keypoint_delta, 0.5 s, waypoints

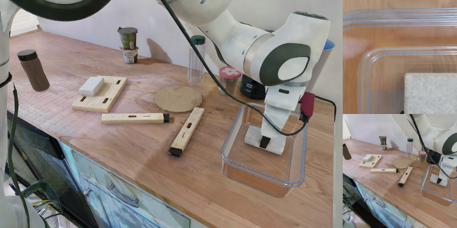R 275 446 448, 0 100 0, -49 0 -87, 48. Camera 468, -1 62 79, 100 1 0

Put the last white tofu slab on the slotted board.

R498442500498500497502500505
